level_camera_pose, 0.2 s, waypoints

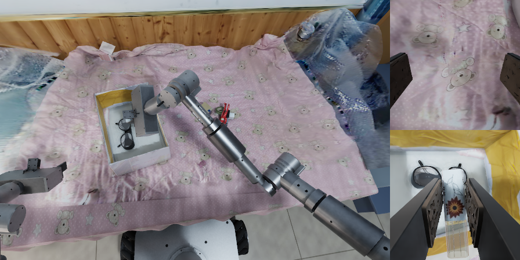R -182 686 346, -51 84 21, -15 -33 93, 19. L -444 731 175, -7 84 54, 99 1 11, 78. Camera 872, 6 91 41, 100 -6 0
R455672337449584521485467593019 L389683294493584554599501511078

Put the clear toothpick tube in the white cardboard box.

R453692343449583521483467593015
